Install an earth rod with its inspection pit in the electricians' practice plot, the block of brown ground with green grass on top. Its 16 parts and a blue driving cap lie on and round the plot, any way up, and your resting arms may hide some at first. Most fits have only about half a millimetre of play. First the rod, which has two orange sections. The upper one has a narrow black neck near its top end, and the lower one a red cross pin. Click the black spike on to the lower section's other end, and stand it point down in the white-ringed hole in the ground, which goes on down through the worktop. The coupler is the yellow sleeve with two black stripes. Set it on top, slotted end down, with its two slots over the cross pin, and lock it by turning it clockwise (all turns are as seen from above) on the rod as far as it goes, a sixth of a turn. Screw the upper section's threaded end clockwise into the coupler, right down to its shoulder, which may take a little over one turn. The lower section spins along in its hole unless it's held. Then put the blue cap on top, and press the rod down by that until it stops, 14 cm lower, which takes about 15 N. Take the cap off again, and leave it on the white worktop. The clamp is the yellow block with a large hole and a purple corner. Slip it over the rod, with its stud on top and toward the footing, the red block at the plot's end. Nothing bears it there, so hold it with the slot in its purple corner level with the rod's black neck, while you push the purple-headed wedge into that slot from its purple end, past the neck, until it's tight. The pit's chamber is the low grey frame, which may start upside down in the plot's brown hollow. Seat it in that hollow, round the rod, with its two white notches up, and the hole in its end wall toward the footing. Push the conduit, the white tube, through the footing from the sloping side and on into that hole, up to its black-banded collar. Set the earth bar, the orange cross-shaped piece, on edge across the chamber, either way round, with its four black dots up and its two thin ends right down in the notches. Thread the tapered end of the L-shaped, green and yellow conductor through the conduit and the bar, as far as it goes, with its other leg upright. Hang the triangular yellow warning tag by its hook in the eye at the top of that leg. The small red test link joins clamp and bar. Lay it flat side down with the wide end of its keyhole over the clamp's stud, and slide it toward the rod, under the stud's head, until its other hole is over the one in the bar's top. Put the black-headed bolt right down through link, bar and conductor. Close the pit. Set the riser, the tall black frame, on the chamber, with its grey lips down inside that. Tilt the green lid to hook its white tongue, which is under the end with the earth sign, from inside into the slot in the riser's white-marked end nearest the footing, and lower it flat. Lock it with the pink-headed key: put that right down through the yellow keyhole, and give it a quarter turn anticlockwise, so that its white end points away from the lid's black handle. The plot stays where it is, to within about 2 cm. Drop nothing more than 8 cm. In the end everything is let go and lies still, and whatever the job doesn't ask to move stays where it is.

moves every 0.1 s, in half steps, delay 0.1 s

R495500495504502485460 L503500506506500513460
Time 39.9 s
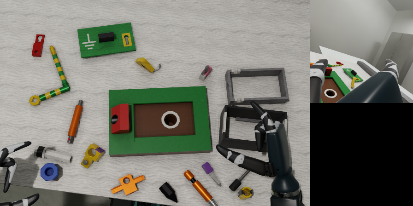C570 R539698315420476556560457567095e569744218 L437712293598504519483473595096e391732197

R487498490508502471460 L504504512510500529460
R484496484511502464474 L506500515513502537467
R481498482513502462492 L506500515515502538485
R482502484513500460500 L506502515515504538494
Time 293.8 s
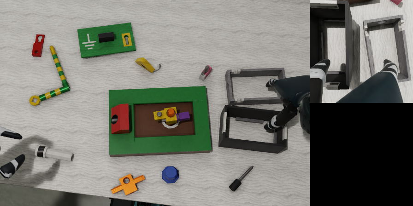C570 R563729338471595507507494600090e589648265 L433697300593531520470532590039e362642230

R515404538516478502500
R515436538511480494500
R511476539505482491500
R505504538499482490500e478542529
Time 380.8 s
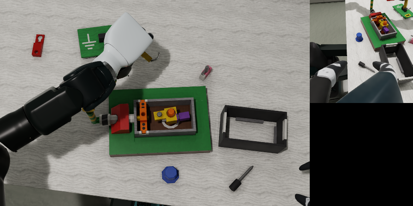C570 R565695286423561519523499597046e620641204 L487713361507596526558475577012e417684290

L467478466489504463494
L467478466489502463494
L467480464489502463494
L467482464489500463494
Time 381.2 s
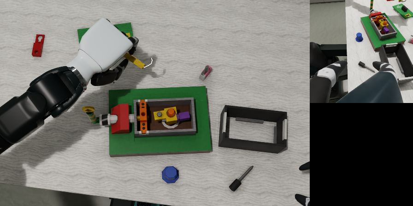C570 R565695286423561519523499597046e620641204 L482709354532593519553466578012e405688284

L467484462489500463494
L467486462487498463494
L467488462487498461494e459544453
L467490462487498463494e463544450
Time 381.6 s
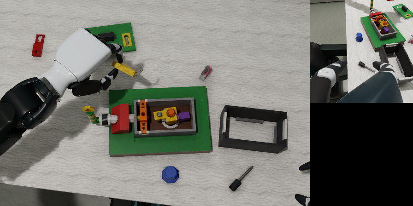C570 R565695286423561519523499597046e620641204 L477705347555583511544460580012e395694277

L466494460485498462494
L466496460485498464494
L466496460485496464494
L468498460483496464494
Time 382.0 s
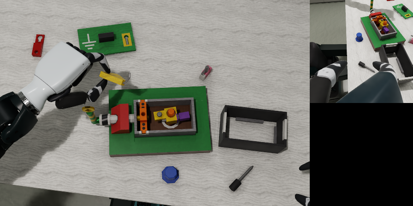C570 R565695286423561519523499597046e620641204 L472703340574567505532458585012e389702268

L468500460483496464494
L467502462483494466494
L468502460481494466494
L468504458481494466494
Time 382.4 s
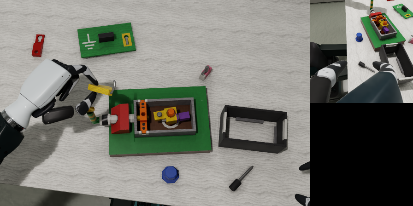C570 R565695286423561519523499597046e620641204 L467702332588547500520461590012e384708258

L468508460481494466494
L469510462479492466494
L471512462477492467494
L472518459476492469494
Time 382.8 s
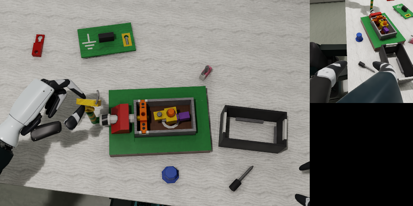C570 R565695286423561519523499597046e620641204 L461702324597526500509470595012e381714247

L473526461474492471494
L478548469473492477494
L483568478474492485494
L490556487481494491494
